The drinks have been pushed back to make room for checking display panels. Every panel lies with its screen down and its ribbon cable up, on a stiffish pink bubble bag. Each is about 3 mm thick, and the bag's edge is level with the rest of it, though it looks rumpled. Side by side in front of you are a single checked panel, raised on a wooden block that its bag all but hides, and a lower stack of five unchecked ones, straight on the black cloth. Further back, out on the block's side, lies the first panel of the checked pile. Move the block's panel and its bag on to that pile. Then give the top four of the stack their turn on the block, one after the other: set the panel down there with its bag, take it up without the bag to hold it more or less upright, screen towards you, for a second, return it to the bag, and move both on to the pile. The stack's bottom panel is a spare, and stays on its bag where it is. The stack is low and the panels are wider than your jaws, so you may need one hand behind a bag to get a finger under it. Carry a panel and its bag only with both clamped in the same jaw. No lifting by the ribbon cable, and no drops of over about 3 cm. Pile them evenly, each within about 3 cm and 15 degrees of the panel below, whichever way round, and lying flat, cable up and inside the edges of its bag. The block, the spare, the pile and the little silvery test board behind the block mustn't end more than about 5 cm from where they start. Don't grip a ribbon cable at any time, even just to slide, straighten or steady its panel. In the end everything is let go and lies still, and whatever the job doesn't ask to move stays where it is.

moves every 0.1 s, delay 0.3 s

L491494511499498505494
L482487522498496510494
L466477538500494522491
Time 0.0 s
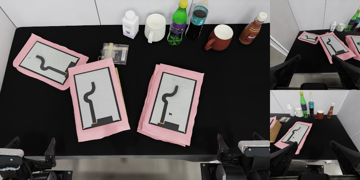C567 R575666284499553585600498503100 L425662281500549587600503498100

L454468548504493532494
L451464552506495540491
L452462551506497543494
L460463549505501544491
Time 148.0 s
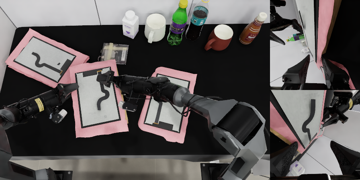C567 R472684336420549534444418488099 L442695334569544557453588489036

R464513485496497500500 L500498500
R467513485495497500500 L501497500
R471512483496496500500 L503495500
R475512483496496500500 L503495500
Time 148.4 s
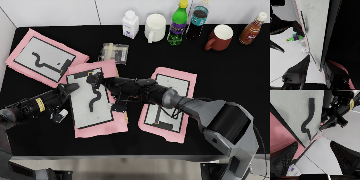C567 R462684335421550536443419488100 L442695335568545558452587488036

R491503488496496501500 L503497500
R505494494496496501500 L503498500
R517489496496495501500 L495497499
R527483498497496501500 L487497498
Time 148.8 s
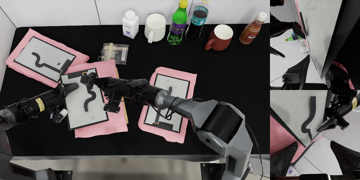C567 R459685335422551536442419489100 L442695335567546558452587488036

R538483503498497501500 L480497497
R545485506 L476496498
R531491503 L481497500
R515496500 L488499501
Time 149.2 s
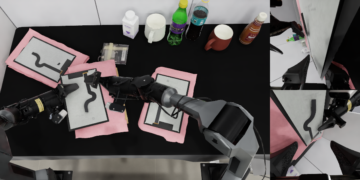C567 R466681335420551532443418490100 L441694333569544557453588489036

R503498498 L492501501
R499499496 L493501502
R499499496 L493501502
R499499496 L494501502
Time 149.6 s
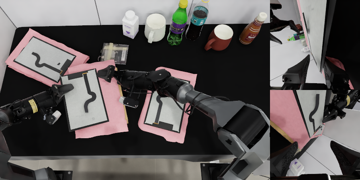C567 R474679337420551532443418490100 L438693333570544557453588489036

R499499497 L495501502
L496501502
L497501501
hold
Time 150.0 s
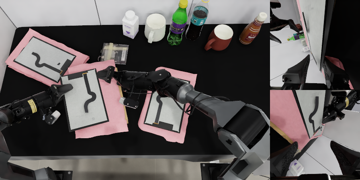C567 R474678336420551531444418490100 L437693333569544557453588489036

hold
hold
hold
R510488506501505502500 L497501499
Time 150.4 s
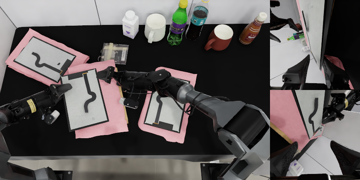C567 R474678336420551530444418490100 L436693333569544558453587489036

R520476512502509504500 L495501497
R537462523501518508500 L495497497500500500487
R550455533499526512500 L497494497500500499487
R561454536496533515500 L500487498500500496480
R566456535494535517500 L501481498501501494486
R571460530492537518500 L504478499502501494482
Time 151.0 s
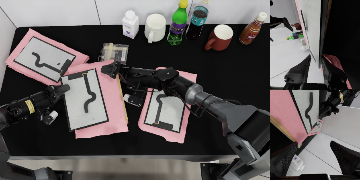C567 R482668341420544541449414495100 L434693333568545558452587488025

R574464526491537520500 L506478499502501495488
R578469519489537521500 L507479499502500498492
R580474514488537523500 L507484499502500501495
R581480506487537524500 L504486500
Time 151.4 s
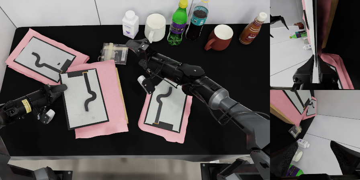C567 R504652351434534567469406517100 L434686333571539559459591489006

R581485499487536525500 L502486500502500504500
R578491491487535526500 L501481500501499502500
R576496485486534527500 L501475500501497500500
R570502478486533529500 L502480500500497498497
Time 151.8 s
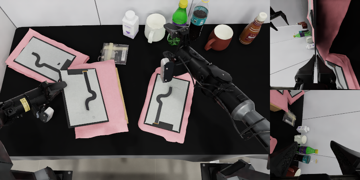C567 R529643355457529586504406534100 L436681333570538560459591490003

R566507472485532530500 L503487500500498498497
R558513465485530530500 L503493500
R553517461485529531500 L503495500
R544523456485527533500 L503495500
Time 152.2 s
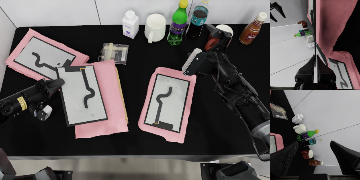C567 R553641349481533593545419538100 L435676333568539562458590489003

R537526453485526534500 L503495500
R525529449485524536500 L503496500
R517530447485522537500 L502497500
R507530448486519535500 L501498500
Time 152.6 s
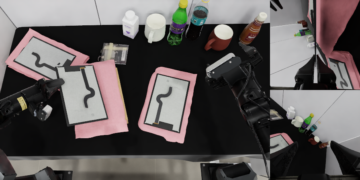C567 R569646336497543590580447528100 L435676333568539562458590489003

R499530450487516533500
R494526458490511525500
R493522465492507519500
R495513478495504511500
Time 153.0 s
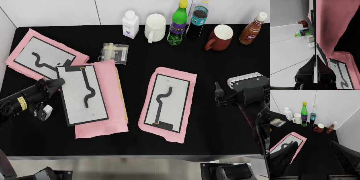C567 R574654319498555583598485512100 L436676333568539562458590489003

R497509490496501505500
R497505496497500502500
R498503499
R498503499
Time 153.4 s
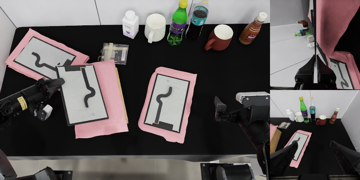C567 R573658310495559581600502505100 L436675333568539562458590489003

R499503499
R500502499
hold
hold
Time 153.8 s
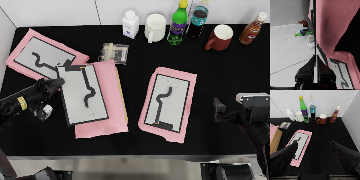C567 R573658310495559580600502505100 L436675333568539562459590489003

hold
hold
hold
hold
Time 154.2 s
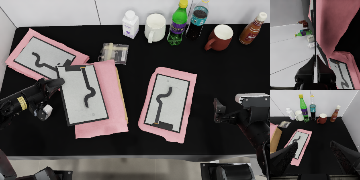C567 R573658309495560580600502505100 L436675333568539562459590489003

L507491500497499495497
L515481499494498491497
L526478497484496483497
L534479496477495476497
L537485495470495473497
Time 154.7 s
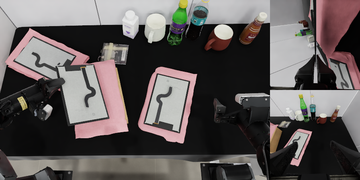C567 R573659309495560580600502505100 L437673333569538562462592487003

L536489494467494472497
L534492493465494474497
L532493493465494475497
L531495491463495477497
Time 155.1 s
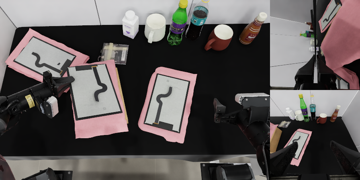C567 R573659309495560580600502505100 L450668331577533554489591460003

L531496490462495478497
L531497489462495479497
L530498488461495480497
L527499489464496483497
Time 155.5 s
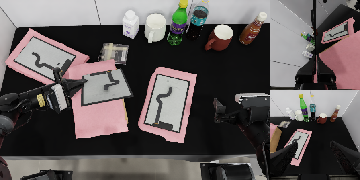C567 R573659309495560580600502505100 L461666327584530545515567428003

L524500489466497485497
L519501491473497489497
L514502493478497492497
L508504497487498496497
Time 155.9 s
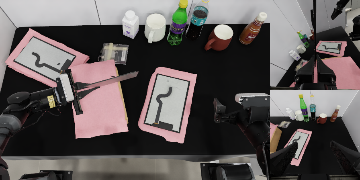C567 R573658309495560580600502505100 L471664323589527537529529409003

L503504500494498499497
L500503502
L499504502
L499503502
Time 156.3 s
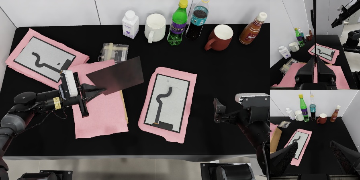C567 R573658309495560580600502505100 L475664321591526533531510406003

L499503502
L500502502
L500502501
hold
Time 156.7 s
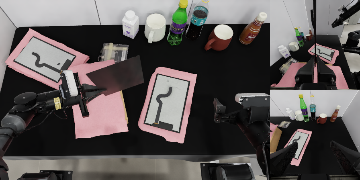C567 R573658309495560580600502505100 L475665321590526534532509406003

hold
hold
hold
hold
